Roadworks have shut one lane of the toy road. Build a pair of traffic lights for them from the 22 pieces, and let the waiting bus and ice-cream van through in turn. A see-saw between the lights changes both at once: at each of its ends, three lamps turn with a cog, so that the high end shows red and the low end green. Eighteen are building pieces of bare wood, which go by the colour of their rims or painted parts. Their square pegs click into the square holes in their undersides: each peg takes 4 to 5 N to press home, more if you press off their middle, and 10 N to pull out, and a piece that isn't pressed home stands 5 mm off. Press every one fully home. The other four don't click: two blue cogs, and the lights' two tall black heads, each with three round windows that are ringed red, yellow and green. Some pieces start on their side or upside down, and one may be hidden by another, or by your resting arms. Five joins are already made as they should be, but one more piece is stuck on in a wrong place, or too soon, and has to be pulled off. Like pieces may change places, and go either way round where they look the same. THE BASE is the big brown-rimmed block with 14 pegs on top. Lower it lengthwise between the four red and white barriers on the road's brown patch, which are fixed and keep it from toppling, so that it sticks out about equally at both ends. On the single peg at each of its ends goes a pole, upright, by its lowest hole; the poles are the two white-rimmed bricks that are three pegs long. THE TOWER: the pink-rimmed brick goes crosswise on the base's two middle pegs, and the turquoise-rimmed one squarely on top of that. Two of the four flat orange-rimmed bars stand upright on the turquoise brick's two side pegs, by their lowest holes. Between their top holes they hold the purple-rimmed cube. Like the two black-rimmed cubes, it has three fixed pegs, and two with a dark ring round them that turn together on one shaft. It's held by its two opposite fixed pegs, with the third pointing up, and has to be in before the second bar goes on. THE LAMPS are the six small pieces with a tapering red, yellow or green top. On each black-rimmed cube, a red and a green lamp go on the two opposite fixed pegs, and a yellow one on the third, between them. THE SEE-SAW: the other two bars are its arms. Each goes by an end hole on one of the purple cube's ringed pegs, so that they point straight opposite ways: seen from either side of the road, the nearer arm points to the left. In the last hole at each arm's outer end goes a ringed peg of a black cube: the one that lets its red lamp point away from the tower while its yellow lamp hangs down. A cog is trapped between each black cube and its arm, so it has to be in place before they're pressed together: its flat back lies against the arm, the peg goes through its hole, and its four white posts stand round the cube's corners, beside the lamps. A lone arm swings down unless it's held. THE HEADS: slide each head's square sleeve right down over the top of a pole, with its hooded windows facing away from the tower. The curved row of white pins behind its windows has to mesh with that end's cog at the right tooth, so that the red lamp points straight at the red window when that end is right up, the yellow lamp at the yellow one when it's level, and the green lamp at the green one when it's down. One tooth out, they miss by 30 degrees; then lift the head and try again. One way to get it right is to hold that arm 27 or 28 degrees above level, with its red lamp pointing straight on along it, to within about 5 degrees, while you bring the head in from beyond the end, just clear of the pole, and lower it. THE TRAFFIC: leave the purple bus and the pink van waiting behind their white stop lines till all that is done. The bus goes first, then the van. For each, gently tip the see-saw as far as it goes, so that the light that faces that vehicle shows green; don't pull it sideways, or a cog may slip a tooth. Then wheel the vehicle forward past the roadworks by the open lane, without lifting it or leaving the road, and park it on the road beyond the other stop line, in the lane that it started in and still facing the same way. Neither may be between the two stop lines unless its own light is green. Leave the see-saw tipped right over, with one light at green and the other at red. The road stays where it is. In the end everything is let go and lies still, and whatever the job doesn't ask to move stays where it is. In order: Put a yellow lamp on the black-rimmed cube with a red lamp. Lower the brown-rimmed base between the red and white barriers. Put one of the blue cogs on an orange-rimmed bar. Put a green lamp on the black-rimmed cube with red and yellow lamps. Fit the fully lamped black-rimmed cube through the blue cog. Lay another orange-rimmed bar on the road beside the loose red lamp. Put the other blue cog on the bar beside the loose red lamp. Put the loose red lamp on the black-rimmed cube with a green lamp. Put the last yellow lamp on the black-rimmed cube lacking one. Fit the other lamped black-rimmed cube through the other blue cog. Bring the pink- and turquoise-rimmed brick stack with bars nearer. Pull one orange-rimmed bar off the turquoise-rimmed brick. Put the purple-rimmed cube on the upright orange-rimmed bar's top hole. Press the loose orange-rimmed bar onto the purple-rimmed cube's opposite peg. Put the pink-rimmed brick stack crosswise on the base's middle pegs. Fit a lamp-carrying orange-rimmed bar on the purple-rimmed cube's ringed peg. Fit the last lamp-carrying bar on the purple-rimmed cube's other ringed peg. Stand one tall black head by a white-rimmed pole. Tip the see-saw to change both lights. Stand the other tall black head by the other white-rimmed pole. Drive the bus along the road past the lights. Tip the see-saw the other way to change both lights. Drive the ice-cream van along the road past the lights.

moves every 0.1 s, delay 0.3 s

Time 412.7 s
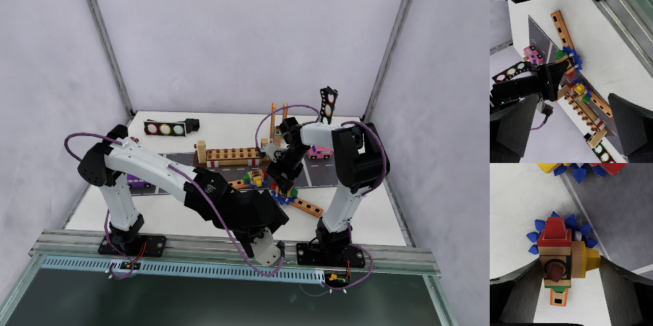C544 R536695422469594511547505588064 L516662366563570532437571469087

R501501501
R501501501
R501501501
R501501501
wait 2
R501499502
R501499502
R501499502
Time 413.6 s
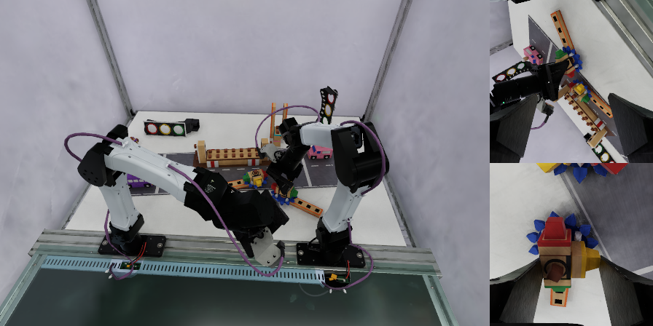C544 R536696422469595510547506588064 L516662366563570532437571469087

hold
hold
hold
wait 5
R499500500500497500490
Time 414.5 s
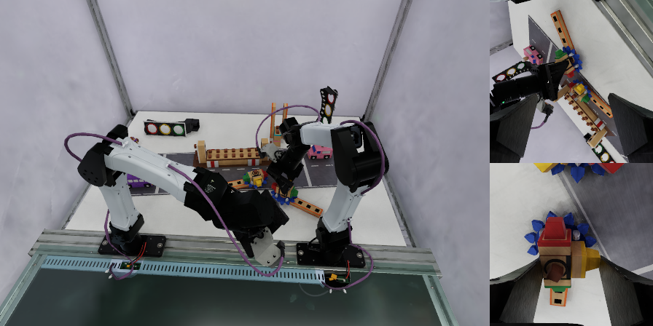C544 R536696422469595510547506588064 L516662366563570532437571469087

R499500500501494500490
R499500500501492500490
R499500499501490500490
R498499499501489501490
R497499499501489501490
R497500499502488501490
R497500499502488501490
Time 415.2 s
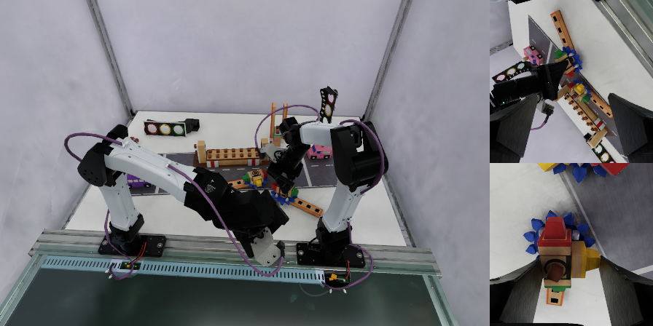C544 R536696423469595509543505590064 L516662366563570532437571469087

R497500499501488501490
R497500498501488501490
R497500498501488501490
R497500498501488501490
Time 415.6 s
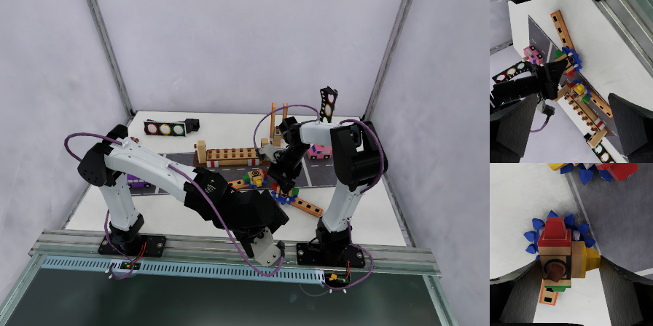C544 R536696423468595508535504594064 L516662366563570532437571469087

R496500498501488501490
R496500499501487501490
R496500498501487501490
R496500498501487501490
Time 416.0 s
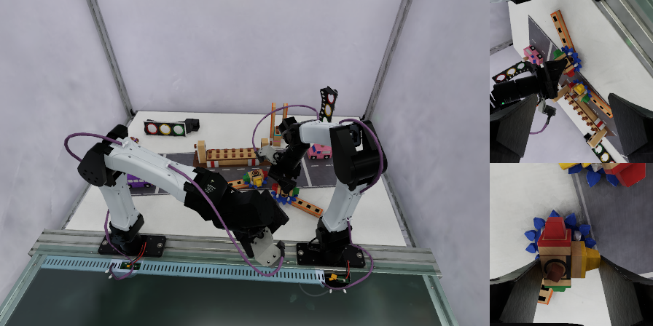C544 R536696423468594506526503596064 L516662366563570532437571469087

R496500497501487501490
R496500497501488501490
R496500497500490501490
R496500497500493501490
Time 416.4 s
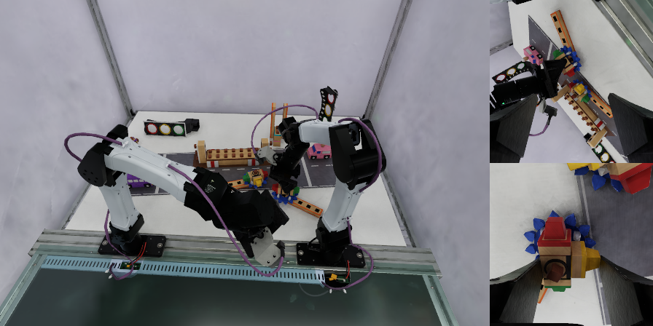C544 R536696423467594504517502599064 L516662366563570532437571469087

R496500497500495501490
R496500497500496501490
R496500497500497501490
R497500497499497501490
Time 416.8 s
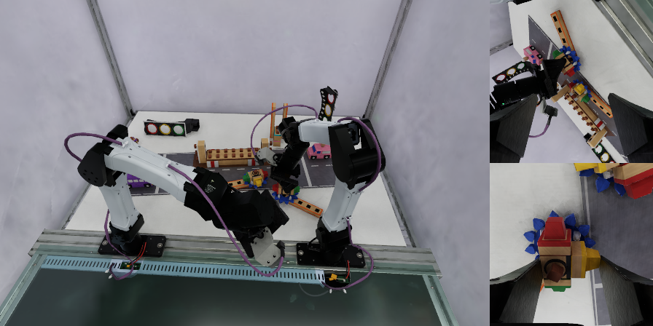C544 R536696423467594503511501599064 L516662366563570532437571469087

R497500497
R497500497
R496501496500497501490
R496501496
R497501497
R497501496
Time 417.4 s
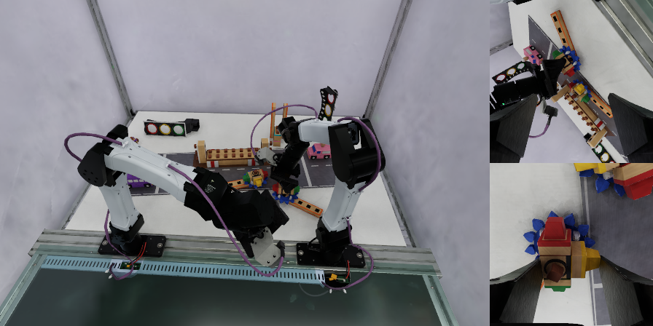C544 R536695424467594503510501600064 L516662366563570532437571469087

R497501496
R497501496
R497501496
R497501496
R498501496
R498501496
R499501497
R499501497
R499501497
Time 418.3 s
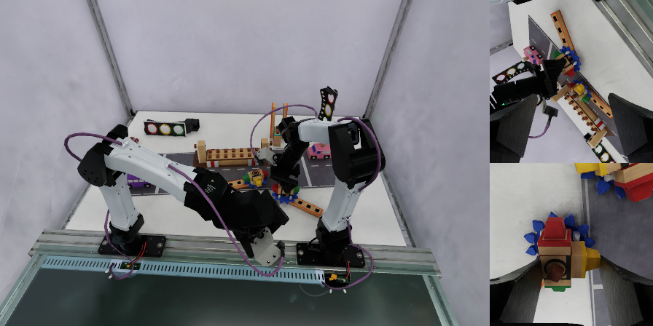C544 R535695423467594502509501600064 L516662366563570532437571469087

R499501497
R500501497
R500501497
R500501497
R499500497
R499500496
R499500497
R499500497
R500500497
R500500497
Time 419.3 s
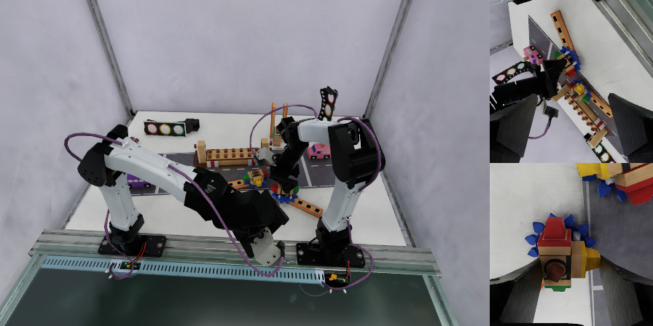C544 R535695423466594502508501600064 L516662366563570532437571469087

R500500497
R500500497
R500500497
R501500498
R501500498
R501500498
R501500498
R501500498
R501500498
R501500498
R501501498
R501501498
R501501498
hold
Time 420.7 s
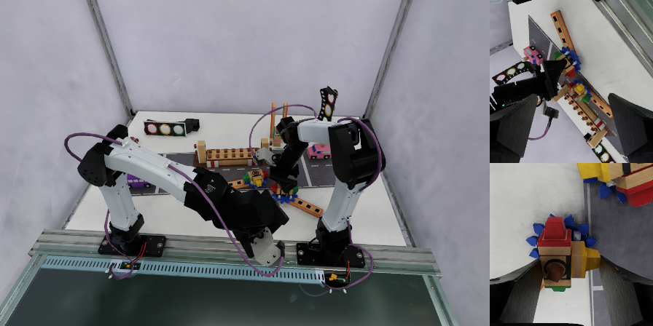C544 R534695423466594502507500600064 L516662366563570532437571469087

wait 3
R501500501
R502500503
R502500503
R502501503
R501501504
R501501504
R501501503
R502501503
R502501503
R502501503
R501501503
R501501503
R501501503
R501501503
R501501503
R501501503
R501501503
R501501503
R501501503
R501501503
R500501502
R500500502
R499497503
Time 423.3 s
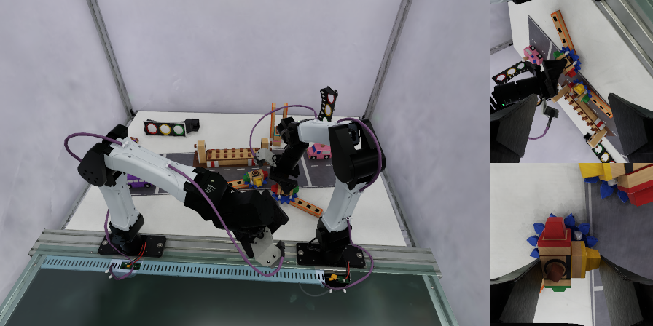C544 R534695423466594502507501600064 L516662366563570532437571469087

R499497503
R499497503
R499497503
R499497503
R499497503
R500497503
R499498501500500500490
R499500499
R499501500
R499502500499500500490
R500503499
R500503499498500499490
R500502500
hold
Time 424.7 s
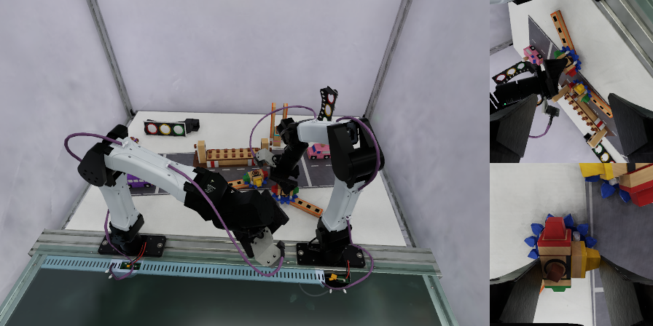C544 R535696423466594500507502600064 L516662366563570532437571469087

hold
hold
hold
R502504498499500499490
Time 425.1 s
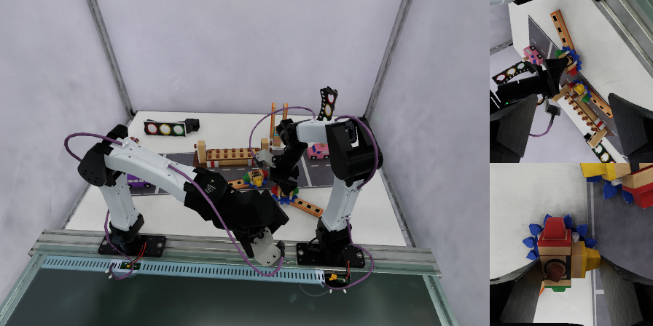C544 R535697423467594499507504600064 L516662366563570532437571469087

R504509495498500498490
R506513493497499497490
R508515491497499497490
R509516489496499496490
R509516489496500496490
R510518488496500496490
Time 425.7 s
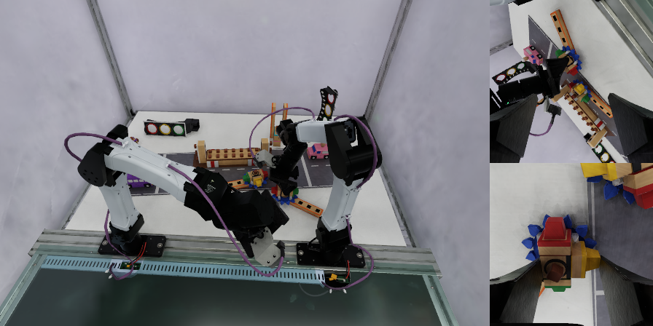C544 R535698423467594498507504600064 L516662366563570532437571469087

R511519486495500496490
R512521485495500495490
R513523484494500495490
R513523484494500495490
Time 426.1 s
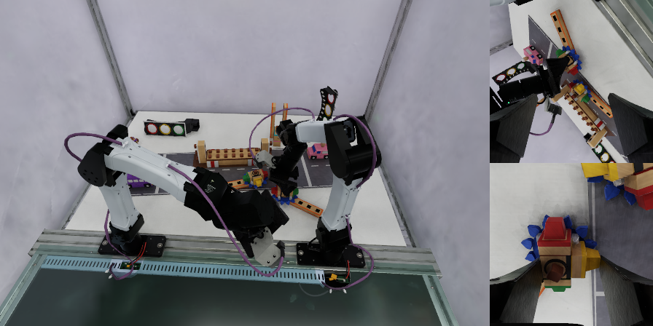C544 R535698423467594498507505600064 L516662366563570532437571469087

R513523484494500495490
R513523484495499494490
R513523483495499494490
R513523484495499494490
R513523484494499494490
R513523484494499494490
R513523484494499494490
R513523484494499494490
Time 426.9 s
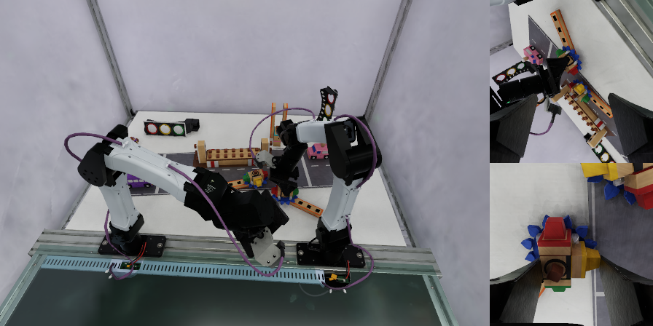C544 R535698423467594498507505600064 L516662366563570532437571469087

R513523484494499494490
R511520486495499495490
R510517488496500496490
R508514491496500496490
R506511493497500497490
R505508495497500498490
R503506497498500498490
R504506497498506498490
R505506497498512498490
R506506497498517498490
R507506496498521498490
R507506496499523498490
R507506495500524498490
R507507495500524498490
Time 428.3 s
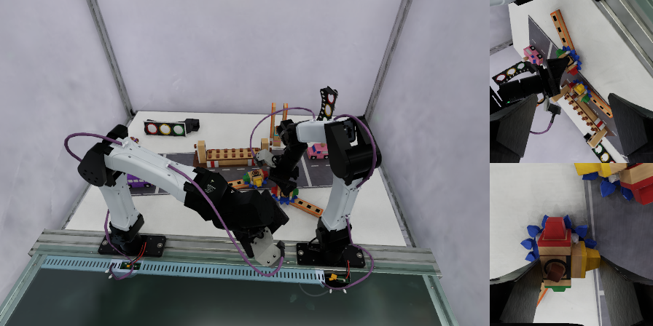C544 R535698423467594499515506599064 L516662366563570532437571469087

R508507495500525498490
R508507494499525498490
R508507494499525498490
R507507494499519498490
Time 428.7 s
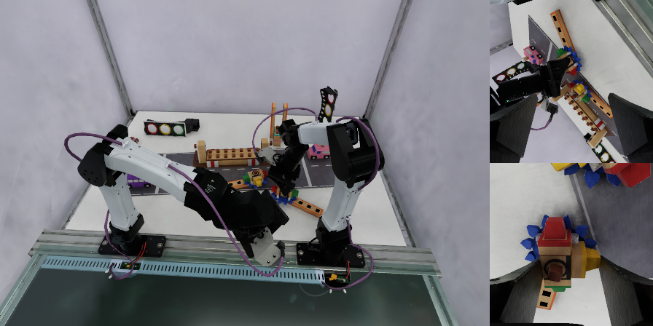C544 R536698423468595505531506595064 L516662366563570532437571469087

R506507494499513499490
R505507494499508499490
R505507494499506499490
R503505496500504499490
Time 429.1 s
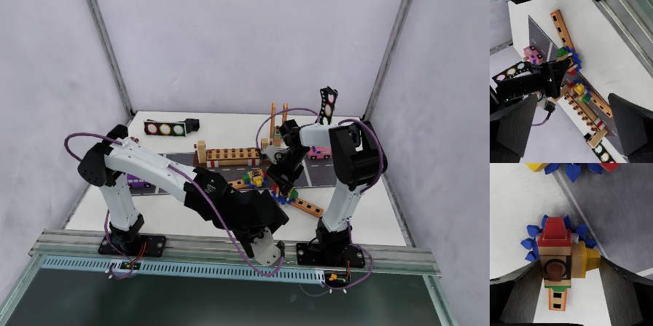C544 R537698423471595511550506587064 L516662366563570532437571469087

R502503498501504500490
R501502499502503500490
R500501500502503501490
R500501500502503501522
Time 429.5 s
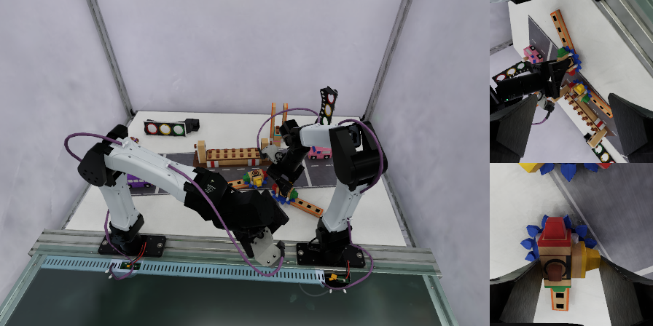C544 R537698423471595511552506585064 L516662366563570532437571469087

R500501500502503501522
R500501500502503501521
R501501499502503501500
R501501499503502501500
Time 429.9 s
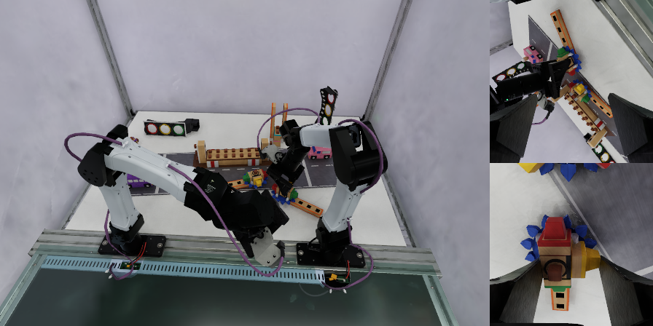C544 R537698423471595511553506585073 L516662366563570532437571469087

hold
R501502498
R501502499
R501503498
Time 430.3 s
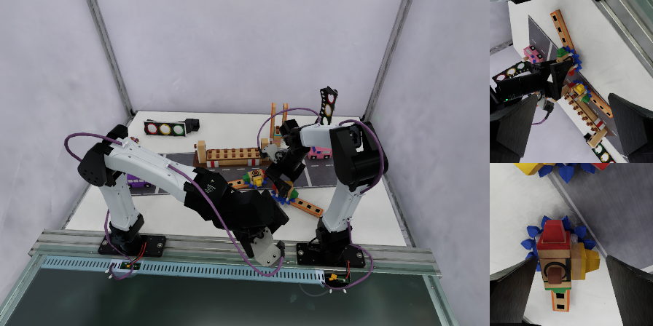C544 R536698423470595513554505584085 L516662366563570532437571469087

R501503498
R501503498
R502503498
R502503497
R502503497
R502503497
R501503498
R502503497
R501502498
hold
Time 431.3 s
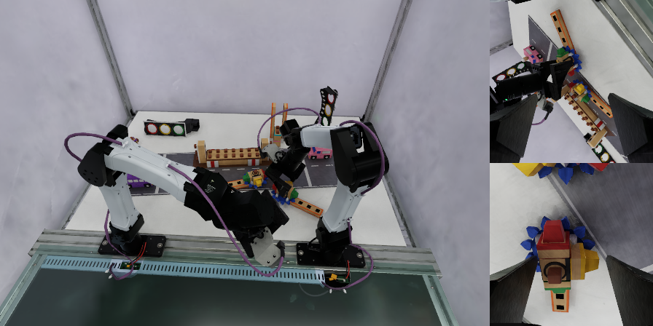C544 R536698423470594514554505584085 L516662366563570532437571469087

hold
R501496500 L499501508499498499500
R501492500501501499500 L498501516498496498500
R501484501 L496502530496492498500
R501477501501501498500 L493502542493488497500
R501474502501501497500 L492498543492488497500
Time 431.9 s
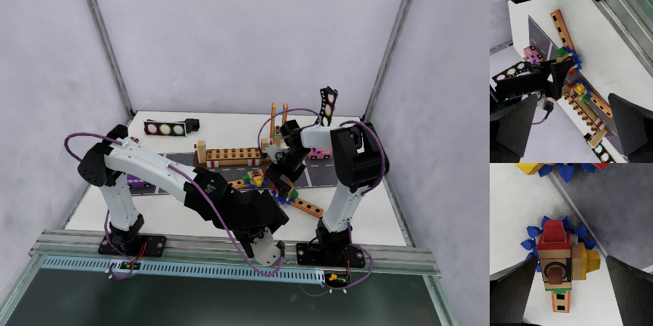C544 R536698423470594514554505584085 L516662366563570532437571469087

R501470503502501497500 L490495542491487495500
R502471501501501497500 L489495539490487495500
R503471499500501496500 L487498541490487495500
R501472496498500494500 L484499543489486495500
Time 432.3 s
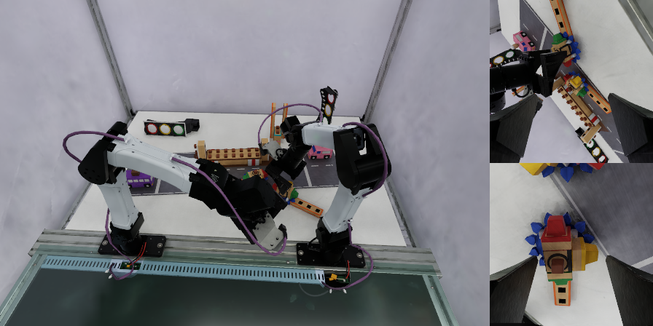C544 R536694423470594515555504584085 L514664378559572537440570460087

R499473494497500492500 L481500543489485496500
R498475492496500491500 L481498540489486495500
R498483490495501489500 L479498538489486495500
R500490489494502487500 L476499537489486495500
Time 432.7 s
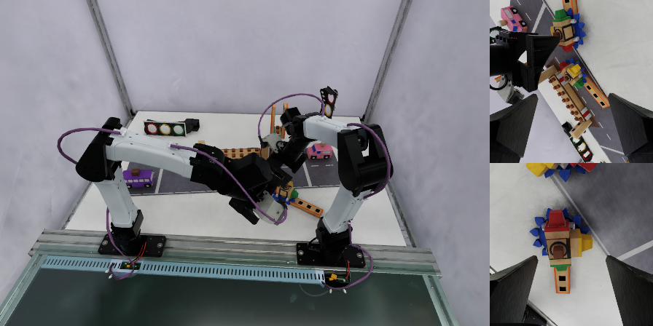C544 R536686424471595515555503583085 L511663392556573540449568447087

R500496488493502486500 L475500536489486495500
R502503491494502488500 L472501535489485495500
R503507495496502491500 L470501534489485495500
R504509498498501493500 L470502531489486495500
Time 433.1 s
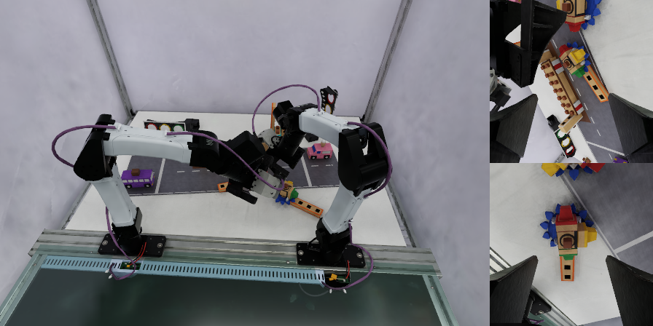C544 R534680422478597513555502584085 L506661405553574542462565434087

R503510499499501494460 L468501529489486494500
R503511499499500495460 L467501528489486494500
R502512499499500495460 L468501525490487494500
R503511499499500496460 L467500524490486493500
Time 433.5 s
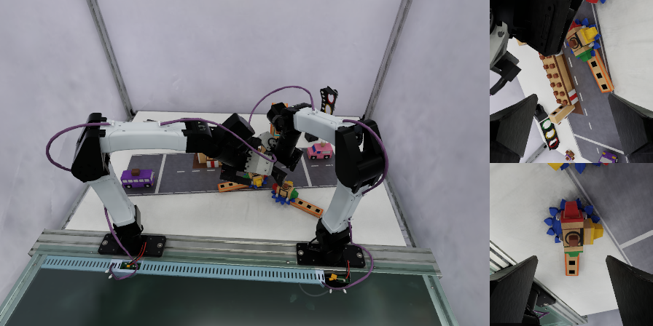C544 R534681420483598509556502583080 L499661418549575545477561424087

R502509500499500496460 L466501523490486493500
R502508499499499496475 L467501520490487493500
R502507500499499496500 L465501520490486492500
R502507499499499496500 L464501518490486492500
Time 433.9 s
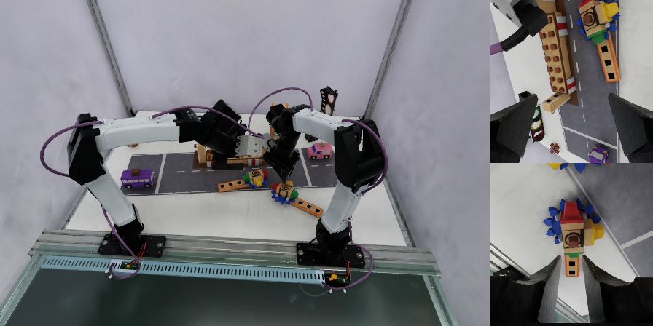C544 R534682420484598509556502583013 L489660429547575547492556418087

R502507499499499496500 L466501515491487492500
R502507499499499496500 L465500514491486491500
R502507499499499496500 L464500513491486490500
R502507499499499496500 L466500510492487491500
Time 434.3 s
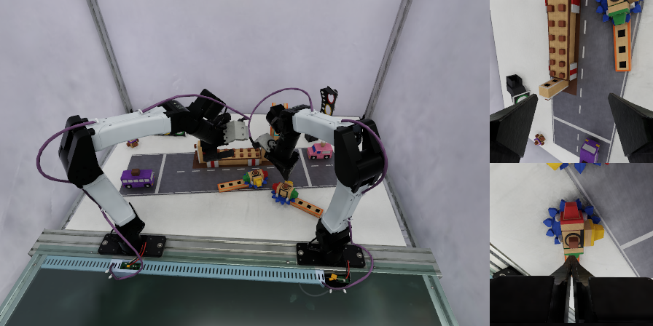C544 R534683420484598509556502583000 L480659437544575549507551414087

R502507499499499496500 L464500510492487490500
R502506499499499496500 L464500507492486489500
R502506499499500497500 L468501505492488490500
R502504500 L465500504493487489500
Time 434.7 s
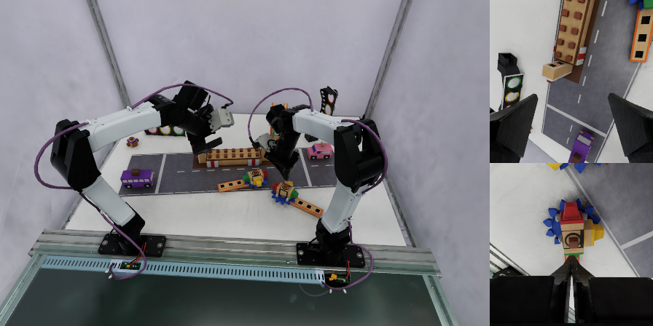C544 R534683420484598509556502583000 L468658444541575552525545414087

R502502500 L465499503493487488500
R502502500 L468500502493488489500
R502502500 L466498501494487489500
R502502500 L467498499494487488500
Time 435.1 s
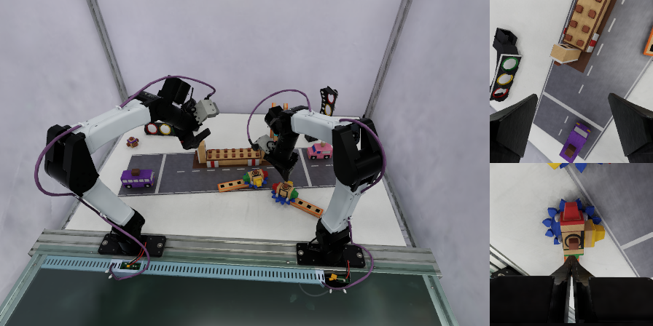C544 R534684420486599508556501583000 L457656449539574555541539418087

R502502500 L471499497495488489500
R502501500 L468498495496487487500
R502501500 L468498494496487486500
L473499494496489488500
